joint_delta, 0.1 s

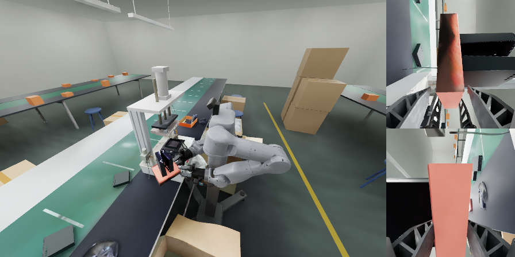R joints 72 73 -132 -117 91 17 -3, 271 165 213, 47 88 0, 0 0 -100, 30. L joints 171 -97 -86 -132 -86 -3 -39, 202 198 213, 99 12 -1, 1 0 100, 47. Camera -40 693 857, 26 -81 -52, -95 -30 0

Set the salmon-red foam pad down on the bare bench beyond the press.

R500500500500500500500489 L480501501498501499518501
